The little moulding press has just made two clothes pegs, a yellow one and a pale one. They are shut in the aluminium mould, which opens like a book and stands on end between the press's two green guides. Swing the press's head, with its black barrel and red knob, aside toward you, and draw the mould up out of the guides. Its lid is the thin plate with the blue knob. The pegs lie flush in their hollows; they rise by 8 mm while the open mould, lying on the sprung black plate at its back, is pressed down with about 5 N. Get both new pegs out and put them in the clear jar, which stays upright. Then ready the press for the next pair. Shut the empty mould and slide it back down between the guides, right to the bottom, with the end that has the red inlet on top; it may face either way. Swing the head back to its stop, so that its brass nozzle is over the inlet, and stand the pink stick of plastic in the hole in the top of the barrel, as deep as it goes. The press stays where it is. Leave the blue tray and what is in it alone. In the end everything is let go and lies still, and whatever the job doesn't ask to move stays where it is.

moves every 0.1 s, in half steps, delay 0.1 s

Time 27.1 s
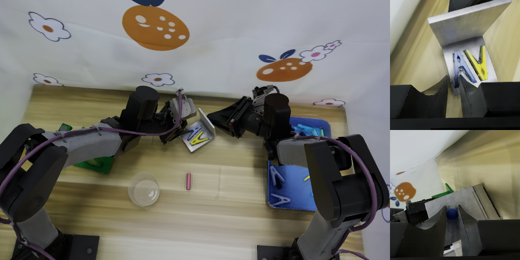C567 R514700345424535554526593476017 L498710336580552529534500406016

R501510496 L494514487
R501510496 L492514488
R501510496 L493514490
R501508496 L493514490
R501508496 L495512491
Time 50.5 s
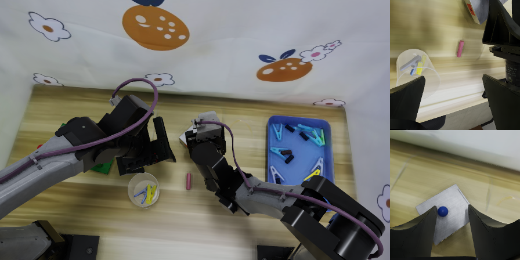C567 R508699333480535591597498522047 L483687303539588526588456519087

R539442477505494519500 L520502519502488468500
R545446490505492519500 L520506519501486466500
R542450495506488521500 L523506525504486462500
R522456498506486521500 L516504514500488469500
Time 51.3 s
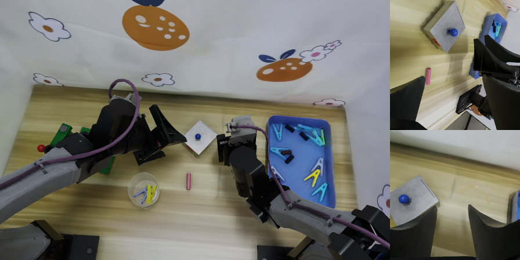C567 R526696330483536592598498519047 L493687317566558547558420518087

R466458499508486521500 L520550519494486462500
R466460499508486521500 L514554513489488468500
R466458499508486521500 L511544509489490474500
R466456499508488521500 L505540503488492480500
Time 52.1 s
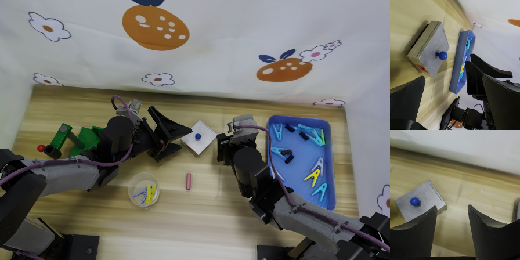C567 R523692329475532592597505524047 L498695324575536556531407518087

R492490502 L499530498494498493500
R497494503 L496526495493498496500
R499494504 L496522495491500498500
R499494504 L496518495494500500500
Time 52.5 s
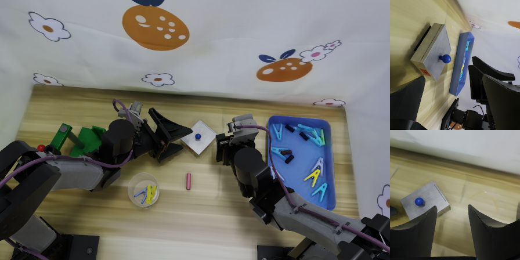C567 R523692329475531591597506525047 L498698324575535556530406519087

R499494504 L497514497
R499494504 L496510495
R499496502 L496510495
L496508495
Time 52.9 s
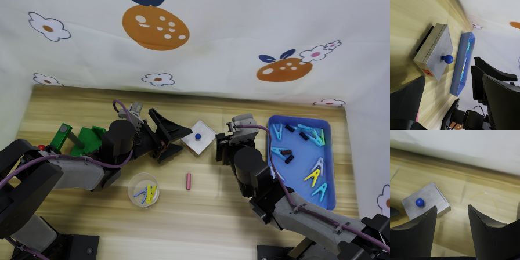C567 R522691329474531592597506525047 L498699324575535556530407519087

L496508495
L498508494
L499506496
L499504498
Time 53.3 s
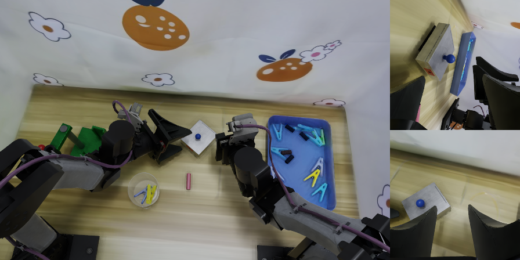C567 R522691330474531592597506525047 L498699324575536556530407521087

hold
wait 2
L497488497
L492476494
L487450489
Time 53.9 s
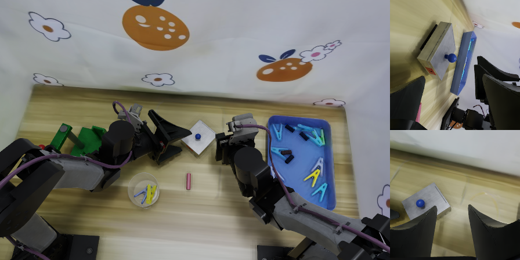C567 R522691330474531592597506525047 L497700323574539554531408524087

L482420488505500496500
L504418491507490494500
L523438492505482496500
L538482496500474500500
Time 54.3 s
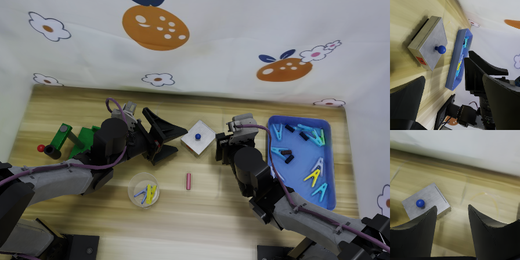C567 R522691330474531592597506525047 L497692320574538556530408524087

L541498505502470499500
L531500516504470499500
L517510522502476499500
L508508523503484497500
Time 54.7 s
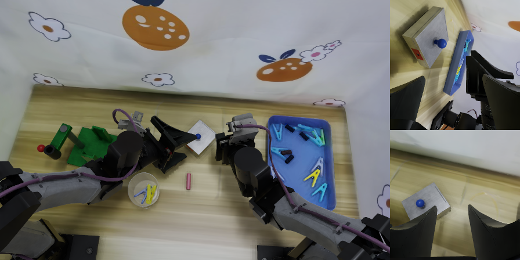C567 R522691330474531592597506525047 L502695319567540562529408528087

L507508519505490496500
L507510509504494499500
L505514503
L504512501
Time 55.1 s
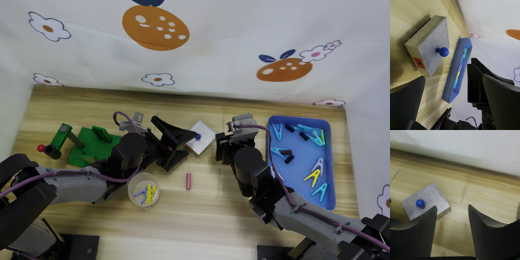C567 R522691330474531592597506525047 L502697321566538565526407528087

L504516499
L501518498
L501514498
L501510496
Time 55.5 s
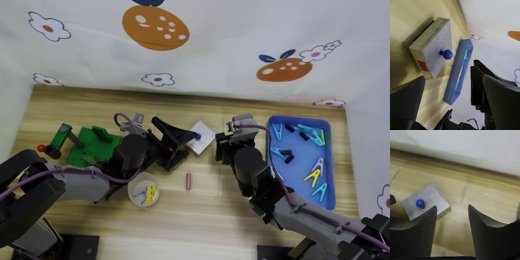C567 R522691330474531592597506525047 L502699321566538565526408528087

L503502497
L503500497
L504500499
L504500499
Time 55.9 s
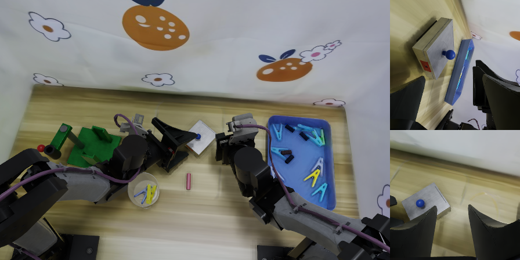C567 R522691330474531592597506525047 L502700321565538565526407528087

hold
hold
hold
hold
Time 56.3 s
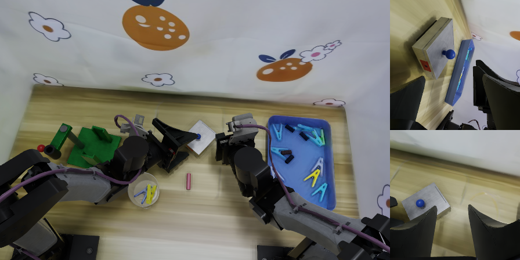C567 R522691330474531592597506525047 L502700321565538566526407527087

hold
L504506501497500503500
L507514504495500505500
L515522510492500508500
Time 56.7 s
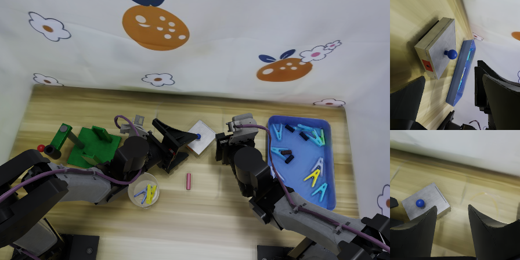C567 R522691330474531592597506525047 L502702320564541565529409530087

L524520518492500508500
L524508518495500504500
L519498516498500501500
L511496511
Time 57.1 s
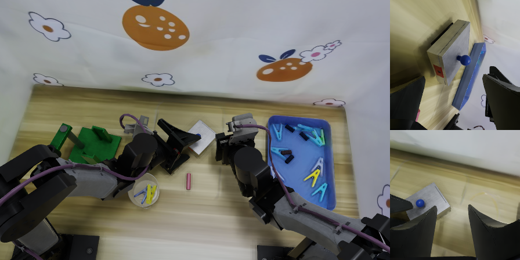C567 R522691330474531592597506525047 L504706322561547563533412534087

L508494508
L514494515
L520494521
L524494527
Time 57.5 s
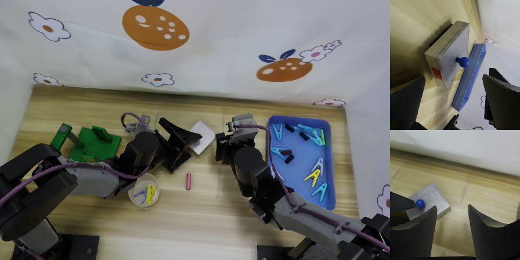C567 R522691330474531592597506525047 L505706323561548563533412534087

L524494527
L518494520
L510494514
L505494511
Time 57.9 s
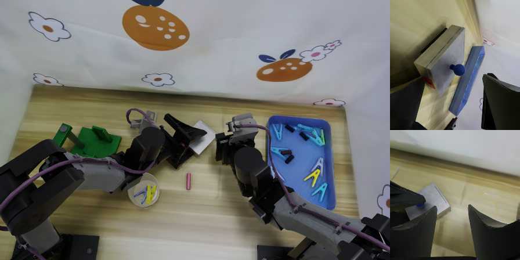C567 R522691330474531592597506525047 L508706325561548563533412534086

L505494509
L505494509
L505494509
L505494509502500499460
L504494505502500499460
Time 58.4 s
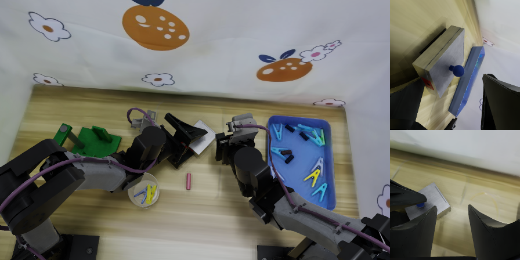C567 R522691330474531592597506525047 L508707326561549563534413535071

L504490505501500498460
L506482507503500497460
L505482505503500497460
L505484505503500497474
